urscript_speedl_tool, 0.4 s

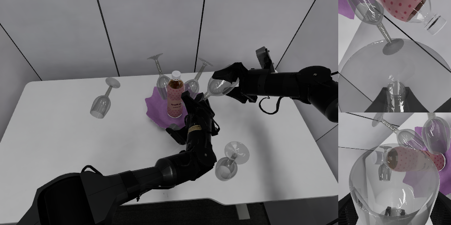R 156 436 408, -70 51 50, 55 83 -8, 68. L 96 471 376, 16 21 96, -59 -77 26, 13. Camera 702, 0 82 57, 100 0 0

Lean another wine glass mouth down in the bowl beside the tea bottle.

speedl(in_tool([0.004, 0.001, -0.003, 0.00, 0.02, 0.01]), a=5) # right
rq_move(1) # right
speedl(in_tool([0.001, -0.001, 0.001, 0.00, 0.00, 0.00]), a=5) # left
rq_move(255) # left
